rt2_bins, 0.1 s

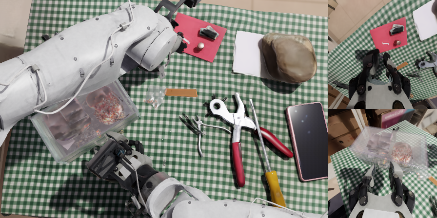R 280 116 72, 54 73 -41, 80 -60 0, 38. L 528 -14 72, 35 -23 -91, -55 -84 0, 10. Camera 215 -13 941, 17 1 -99, 7 -100 0

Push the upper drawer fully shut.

0 128 128 128 128 128 128 173 136 123 124 126 124 131 245
